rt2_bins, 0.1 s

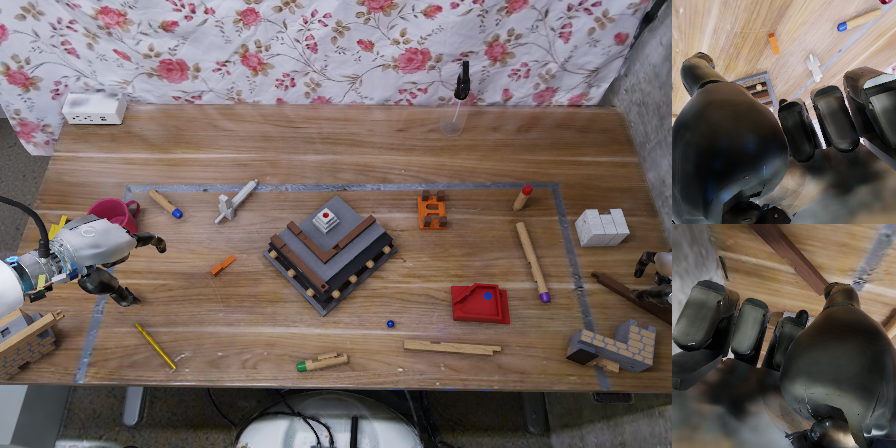R 513 -598 101, 12 23 -97, -88 47 0, 30, tips 1 -152 239, 1 -192 240, 9 -150 145, 31 -152 139, 49 -153 126. L 453 328 235, -2 -20 -98, 98 -22 3, 87, tips -44 124 228, -45 226 225, -17 159 128, 3 163 122, 21 171 111. Camera 109 -12 1041, 49 1 -87, 2 -100 0

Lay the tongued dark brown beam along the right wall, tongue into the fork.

0 129 121 121 128 129 124 176 128 128 128 128 128 128 128 128 128 128 128 128 128 128 128 127 136 132 126 129 132 13 128 128 128 128 128 128 128 128 128 128 128 128 128 128 128
